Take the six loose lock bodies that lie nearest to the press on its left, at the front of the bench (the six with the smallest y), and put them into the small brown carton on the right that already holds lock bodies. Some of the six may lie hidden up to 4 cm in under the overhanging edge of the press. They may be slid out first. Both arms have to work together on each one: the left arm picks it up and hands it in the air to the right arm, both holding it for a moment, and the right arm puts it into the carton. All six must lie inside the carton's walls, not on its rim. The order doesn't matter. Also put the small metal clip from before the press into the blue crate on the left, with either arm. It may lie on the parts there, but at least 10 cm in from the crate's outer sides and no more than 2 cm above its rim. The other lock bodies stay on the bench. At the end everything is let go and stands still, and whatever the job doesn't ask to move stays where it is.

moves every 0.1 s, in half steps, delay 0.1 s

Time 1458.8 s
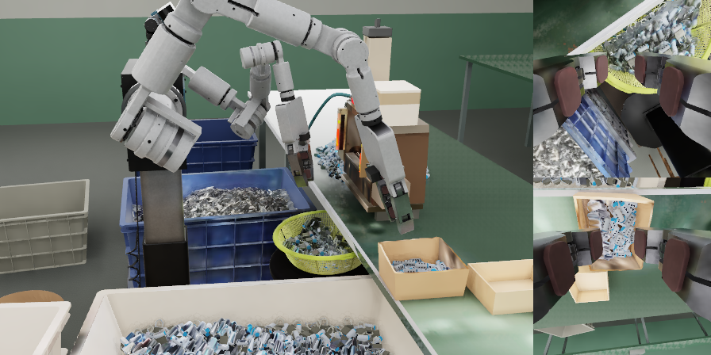C520 R586653578533594513484491598053e474518568 L536678715522597490460500409051e494629780

hold
hold
hold
hold
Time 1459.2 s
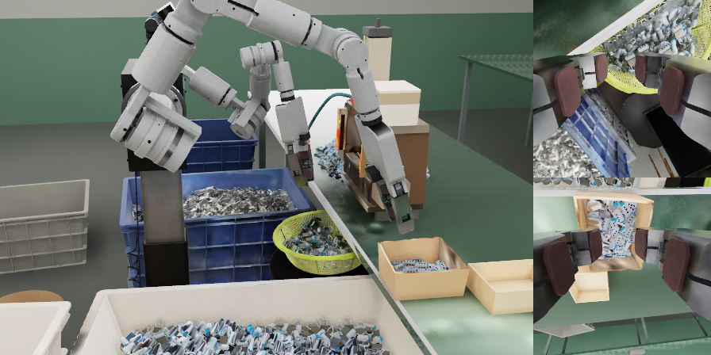C520 R586653578533594513484491598052e474518568 L536678715522597490460500409050e494629780

L500500500500500500505
hold
hold
hold
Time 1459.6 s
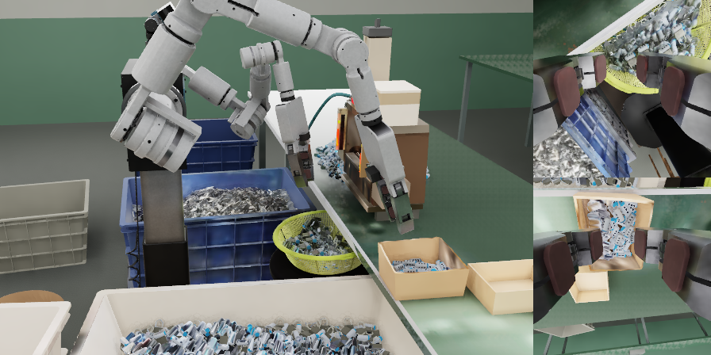C520 R586653578533594513484491598051e474518568 L536678715522597490460500409051e494629780

hold
L500500500500500500505
hold
hold
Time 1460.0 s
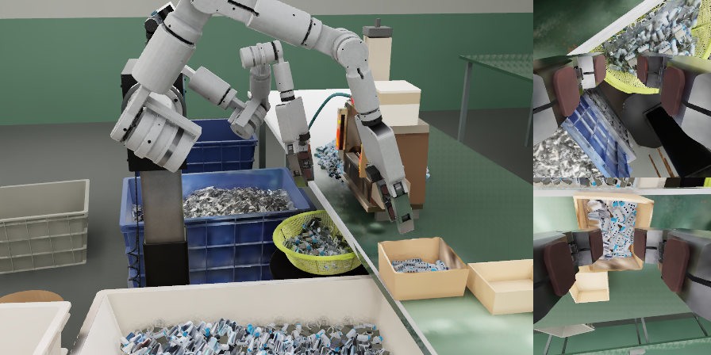C520 R586653578533594513484491598052e474518568 L536678715522597490460500409053e494629780

hold
L500500500500500500505
hold
hold
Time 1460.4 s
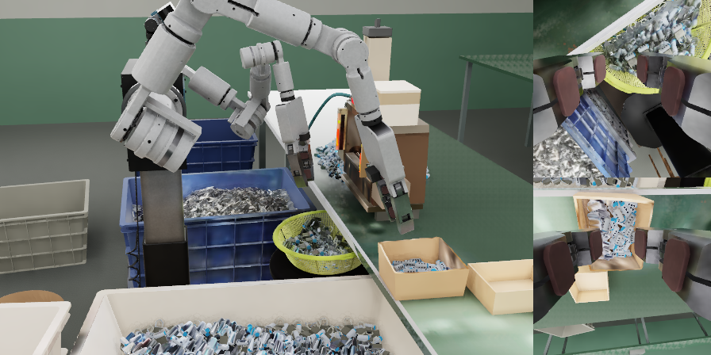C520 R586653578533594513484491598053e474518568 L536678715522597490460500409055e494629780

hold
hold
L500500500500500500505
L500500500500500500505
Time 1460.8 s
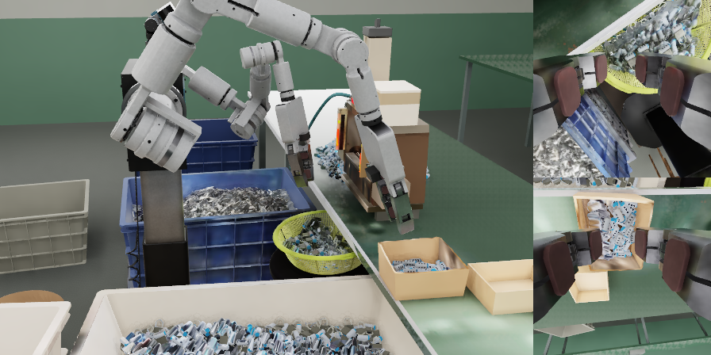C520 R586653578533594513484491598052e474518568 L536678715522597490460500409052e494629780

hold
hold
hold
L500500500500500500505
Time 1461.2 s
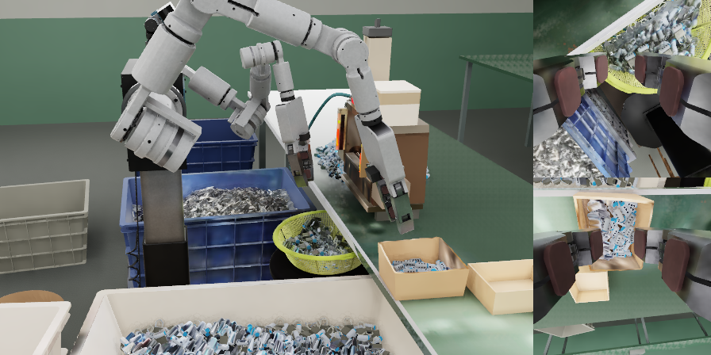C520 R586653578533594513484491598051e474518568 L536678715522597490460500409051e494629780

hold
hold
hold
hold
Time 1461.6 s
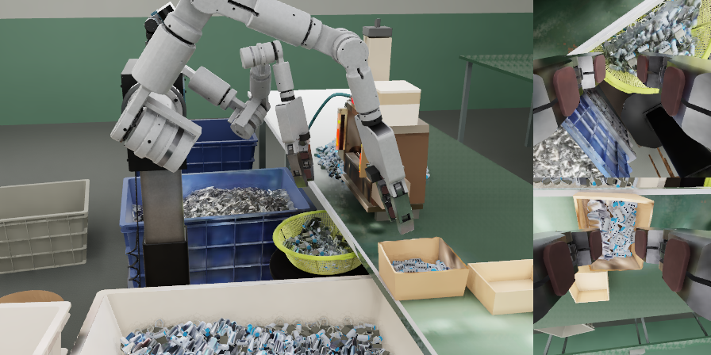C520 R586653578533594513484491598053e474518568 L536678715522597490460500409055e494629780

done
